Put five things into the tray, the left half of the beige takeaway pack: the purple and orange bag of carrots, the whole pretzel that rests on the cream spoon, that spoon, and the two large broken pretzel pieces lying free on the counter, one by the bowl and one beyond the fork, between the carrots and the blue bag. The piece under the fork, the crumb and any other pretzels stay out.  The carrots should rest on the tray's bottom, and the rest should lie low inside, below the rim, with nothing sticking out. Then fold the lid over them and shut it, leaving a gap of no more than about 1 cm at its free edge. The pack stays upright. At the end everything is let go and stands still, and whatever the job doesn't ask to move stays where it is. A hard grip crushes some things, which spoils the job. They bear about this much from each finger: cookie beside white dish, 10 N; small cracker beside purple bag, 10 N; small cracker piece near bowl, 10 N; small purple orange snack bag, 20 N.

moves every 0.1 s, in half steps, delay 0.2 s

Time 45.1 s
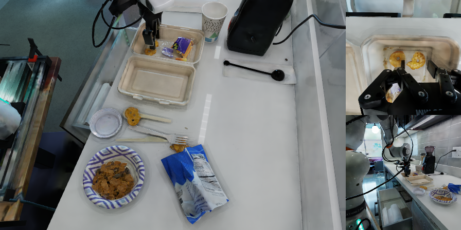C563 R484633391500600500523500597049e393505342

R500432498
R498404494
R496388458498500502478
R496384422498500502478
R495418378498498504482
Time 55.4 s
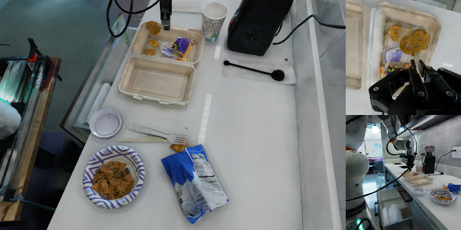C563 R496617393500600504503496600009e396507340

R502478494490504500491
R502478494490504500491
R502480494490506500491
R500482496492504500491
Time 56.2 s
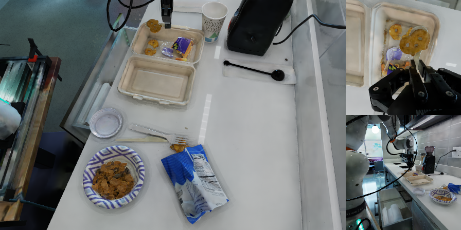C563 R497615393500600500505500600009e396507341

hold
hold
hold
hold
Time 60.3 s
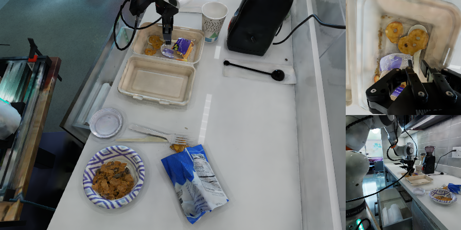C563 R497630392500600500505500600021e400511343

R480394450502502500500
R468398410506504500500
R449434368516508496500
R435466340526512492500
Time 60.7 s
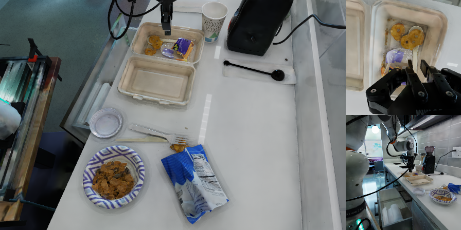C563 R496615388501600502506498600021e394505338

R427490330534516486500
R423500328538518482500
R421500330540518478500
R421496334540518478500
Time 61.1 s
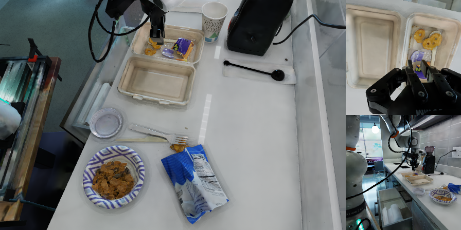C563 R489611365505598518512481597021e381496327

R423496338536518478500
R427496340534518478500
R443522376526514482500
R458548412518508486500
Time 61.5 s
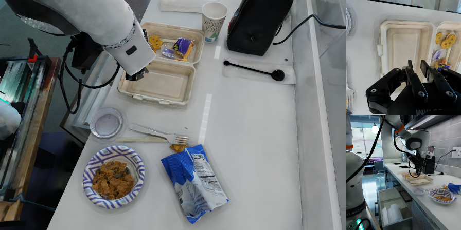C563 R479612339517591538519459589021e369491319

R480562460508504492500
R496570490
R510558504
R516548506
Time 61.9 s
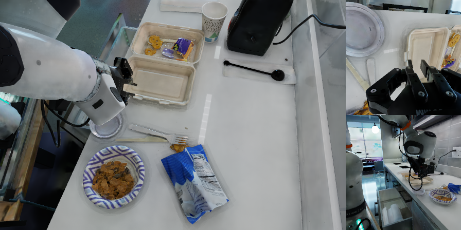C563 R472618329524586546519449584021e365491315

R518532504
R520518500
R520510498
R522506496
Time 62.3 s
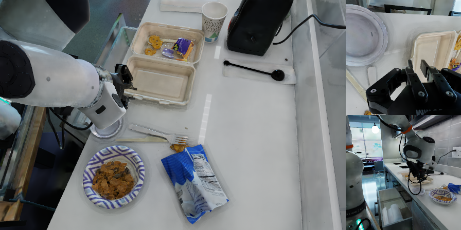C563 R471623330523586546519450584021e368491316

R522506496
R520506498
R518506498
R514508498
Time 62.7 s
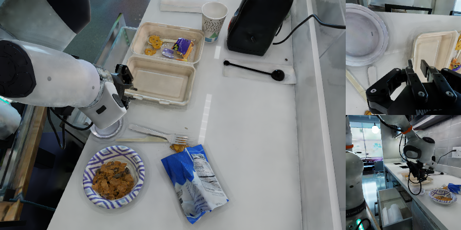C563 R472623330524586545519450585021e369492316

R510506498
R506504496
hold
hold
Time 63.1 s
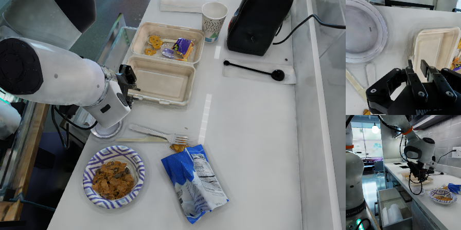C563 R474624330524587544519451585021e371492317

R498496500
R496496502
R496496502
R496496502
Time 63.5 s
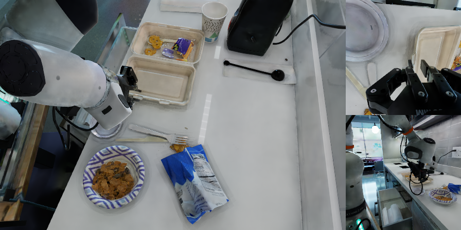C563 R474624329524587544519451585021e371492317

R496496502
R496496502
R496496502
R496496502
R496496502
R496498502
R496498502
R494500502
R494500502
R494500502
R496500500
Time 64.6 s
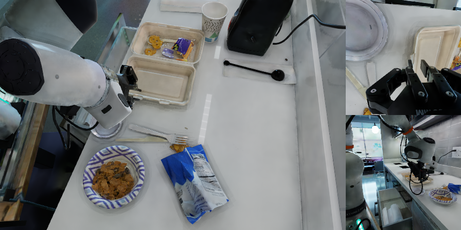C563 R474624329524587544519451585021e371492317

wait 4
R502512506
R502526514
R504534518
R506540518
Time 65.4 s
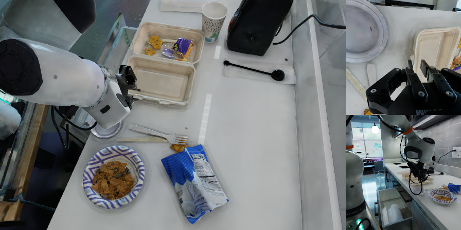C563 R473624330524586545520451585021e371492317

R510538512
R512534504
R514524498494500498500
R516518494494500498500
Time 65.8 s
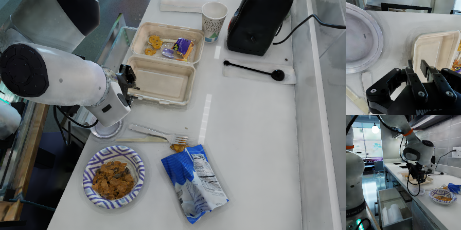C563 R472628333523586546520449584021e373492318

R518514494494500498500
R518512494494500498500
R518512494494500498480
R516512496496500498480
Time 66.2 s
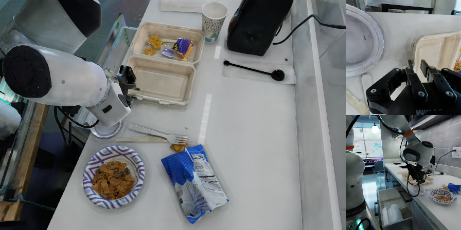C563 R472628333523586545521450584021e374493318

R512510498498500498484
R508506498498500498493
R504504498
hold
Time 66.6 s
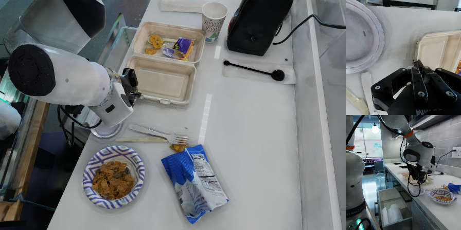C563 R474629333524587544520451585002e375493319

hold
R498504498
R498504498
R498504498
R498502498
R498502498
R498502498
R498502498
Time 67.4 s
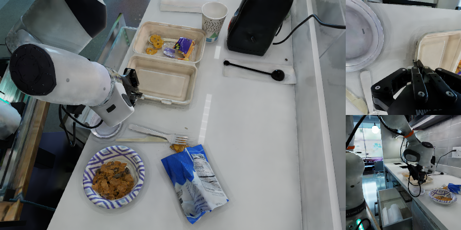C563 R475629333524587544520451585002e375493319

R498502498
R498502498
R498502498
R498502498
R498502498
R496494498494500502499
R496484496488500504499
R496470496478500506499
R494458496472502508499
R492446504468502510499
R488438510468504510499
R484436512468504510499
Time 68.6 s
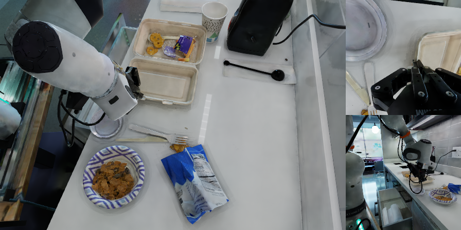C563 R476627331521593531519465591002e373493319

R482440510468506508499
R480444508468506510499
R478448502470506510499
R478450498470506512499
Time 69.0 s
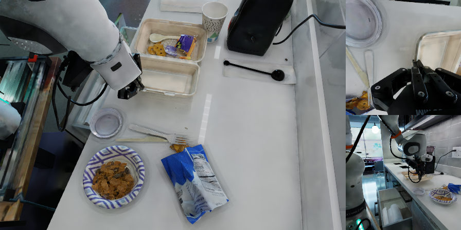C563 R477619333519597515520481596002e368491319

R480452494470506512499
R482452492468506514499
R482452492466508514499
R484452490466508512499
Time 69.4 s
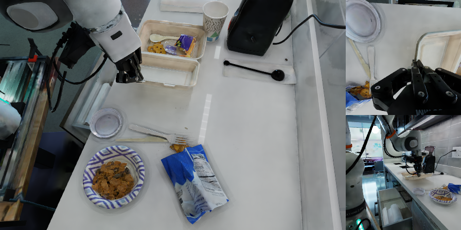C563 R477613336516599502520495598002e365491320

R486452490464508512499
R486452490462508512499
R490452490460508512499
R494452492460508512499
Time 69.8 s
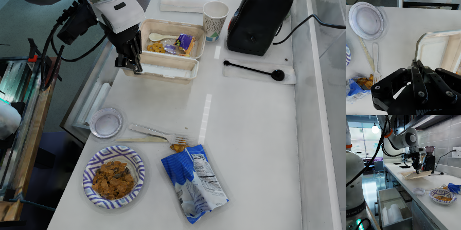C563 R477608339512599488519510598002e365491321

R496452494458508510499
R498452496456510510499
R500452500456510510499
R502454502454510510499
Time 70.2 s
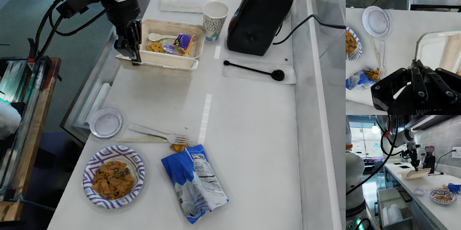C563 R477603342508596472518526595002e368491324

R504454504452510510499
R504454508450510510499
R506454512448510510499
R510454516446508510499
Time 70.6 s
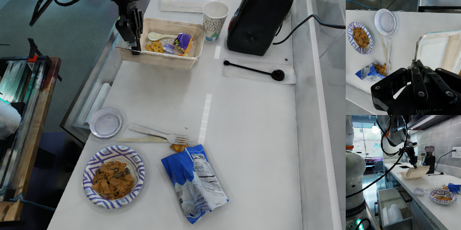C563 R477598347504589454517545588002e374494328

R516454522446508508499
R520452528444510508499
R522450532442510506499
R526450538438510506499
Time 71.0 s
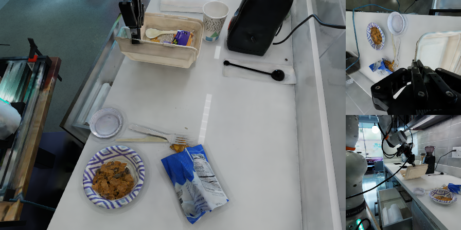C563 R477594353499576435512565575002e385499336

R528450544436510506499
R530452550436510504499
R532454552438512502499
R532456550440510502499
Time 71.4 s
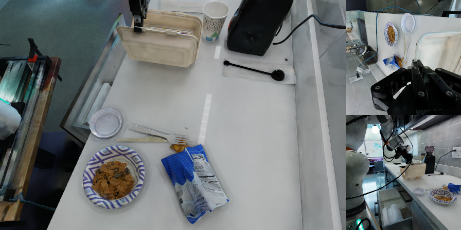C563 R478592361496555416506584555002e396511349

R532456548442510502499
R530454542448510500499
R528454538454510498499
R522452530464510496499
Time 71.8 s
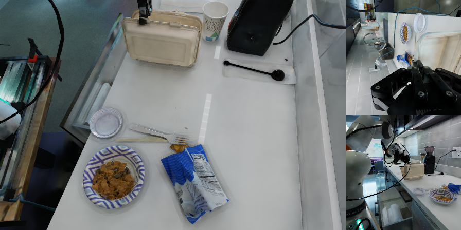C563 R481594370494530405500595530002e404529363

R518452524472510494499
R514454512482510494499
R512454502488510492499
R510456494494510492499
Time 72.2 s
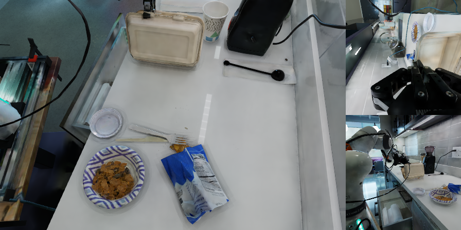C563 R483593375494515401499599515002e406544372

R510454492496508492499
R508454490496508492499
R506454490496506492499
R504456492496506492499
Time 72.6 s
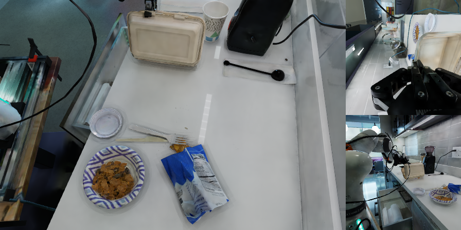C563 R484593375492515401499599515002e407548374

R500466494496504494499
R498480496
R498492498
hold
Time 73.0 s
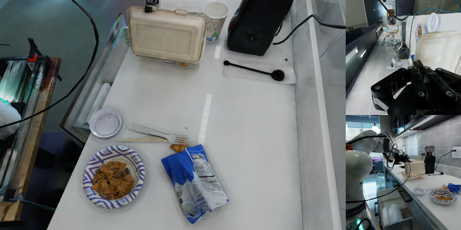C563 R484588374490514401502599513001e407549374

hold
hold
R498500500500500500540
R498500500500500500540
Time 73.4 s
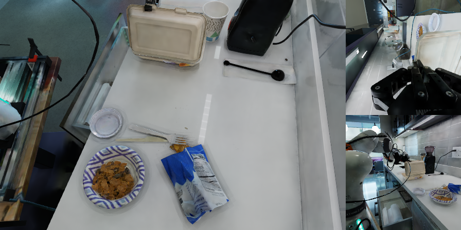C563 R484588374490513401502599513001e407549374

R498500500500500500540
R498500500500500500540
R498500500500500500536
R498500500500500500527
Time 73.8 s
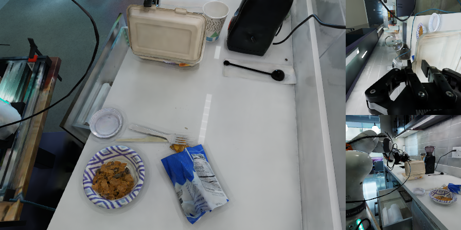C563 R484588374490513401502599513033e407549374

R498500500500500500518
R498500500500500500509
hold
hold
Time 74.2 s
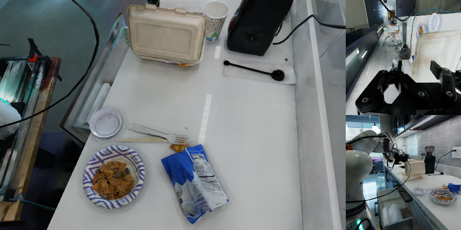C563 R484588374490513401502599513060e407548373

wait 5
R500504494506500498500
R498508488514500496500
R496516480536498490500
R498522472560496486500
R494524468576494482500
R488522466582494478500
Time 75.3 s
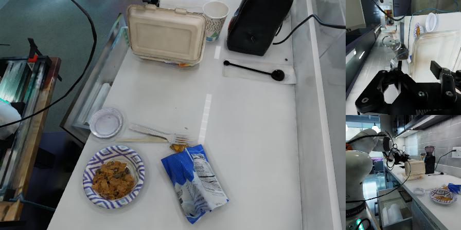C563 R485591373491523403505597523060e406541369

R480518474576494478500
R474522486566494480500
R476524514546492484500
R484530542532492488500
